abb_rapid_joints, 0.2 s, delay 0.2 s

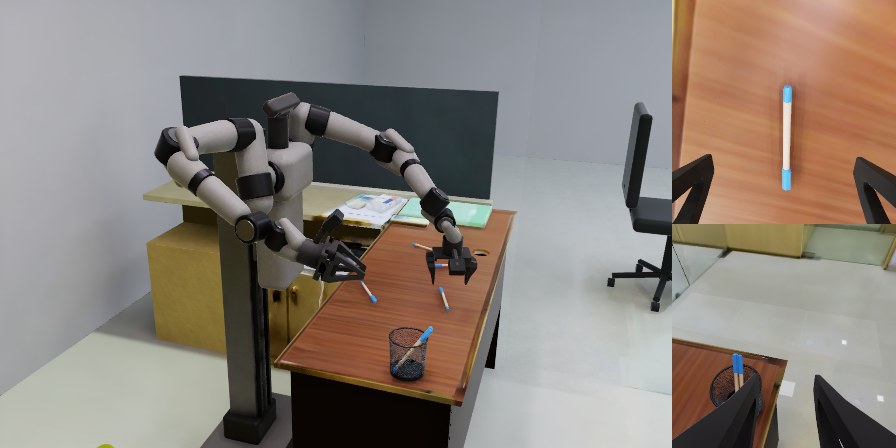R joints -109 101 -121 -99 85 -12 -22, 402 -435 299, 93 19 -32, 20 -98 0, 35. L joints -72 8 -78 -69 21 67 -53, 530 36 87, -3 8 -100, -95 -30 0, 89. Torso joints 560. Base. Camera 748 -1625 857, -30 89 -34, 95 32 0
T_ROB_R: MoveAbsJ [-109.3,100.5,-121.5,-99.3,85.2,-12.3,-21.7], vmax, fine, tool0;
T_ROB_R: g_MoveTo 34.9;
T_ROB_L: MoveAbsJ [-72.4,8.4,-77.6,-69.4,20.7,67.1,-53.3], vmax, fine, tool0;
T_ROB_L: g_MoveTo 89.0;
Set_torso [560.0];
Set_base [0.0,0.0,0.0];

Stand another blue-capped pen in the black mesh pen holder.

T_ROB_R: g_MoveTo 35.0;
T_ROB_L: MoveAbsJ [-72.5,8.1,-77.7,-69.0,20.7,67.1,-53.3], vmax, fine, tool0;
T_ROB_L: g_MoveTo 86.2;
